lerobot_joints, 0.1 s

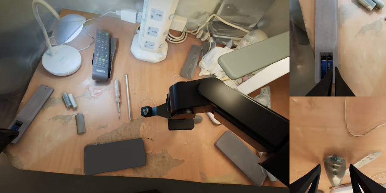R joints -62 24 83 -55 -48 48 75, 505 -215 20, -1 -26 -97, 99 -11 2, 51. L joints 28 -36 -36 80 45 -7 -59, 501 254 28, 42 -24 -87, -47 -88 1, 4. Camera 399 -29 480, 38 -17 -91, -13 -98 13
{"right_j1.pos": -62.1, "right_j2.pos": 24.3, "right_j3.pos": 83.4, "right_j4.pos": -54.7, "right_j5.pos": -48.2, "right_j6.pos": 47.7, "right_j7.pos": 75.3, "right_grip.pos": 51, "left_j1.pos": 27.9, "left_j2.pos": -36.4, "left_j3.pos": -35.6, "left_j4.pos": 80.4, "left_j5.pos": 44.8, "left_j6.pos": -6.8, "left_j7.pos": -58.6, "left_grip.pos": 4}

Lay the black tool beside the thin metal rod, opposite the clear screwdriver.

{"right_j1.pos": -62.3, "right_j2.pos": 22.7, "right_j3.pos": 83.8, "right_j4.pos": -51.6, "right_j5.pos": -48.9, "right_j6.pos": 49.3, "right_j7.pos": 75.1, "right_grip.pos": 52, "left_j1.pos": 28.1, "left_j2.pos": -36.6, "left_j3.pos": -35.8, "left_j4.pos": 78.3, "left_j5.pos": 45.0, "left_j6.pos": -7.1, "left_j7.pos": -59.9, "left_grip.pos": 4}
